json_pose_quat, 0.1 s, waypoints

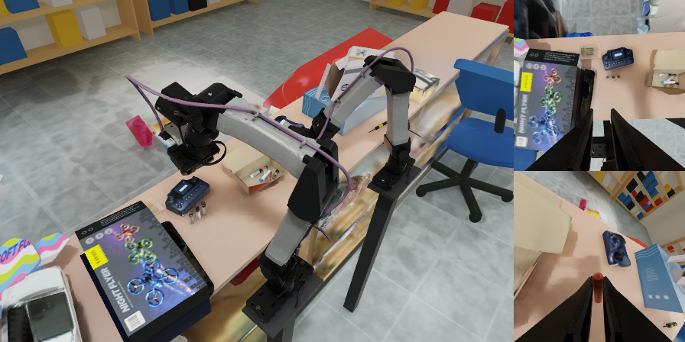R 330 -134 82, 78 -39 -49, -3 -81 58, 12. L 273 352 294, 44 -1 -90, -2 -100 0, 23. Camera -289 714 857, 51 -55 -66, -73 -68 0
{"right": {"position": [0.330, -0.134, 0.082], "rotation": [0.283, 0.856, 0.118, 0.416], "gripper": 0.012}, "left": {"position": [0.273, 0.352, 0.294], "rotation": [0.002, 0.974, -0.012, 0.225], "gripper": 0.023}}

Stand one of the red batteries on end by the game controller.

{"right": {"position": [0.343, -0.174, 0.098], "rotation": [0.249, 0.797, -0.094, 0.542], "gripper": 0.000}, "left": {"rotation": [0.003, 0.975, -0.012, 0.223]}}
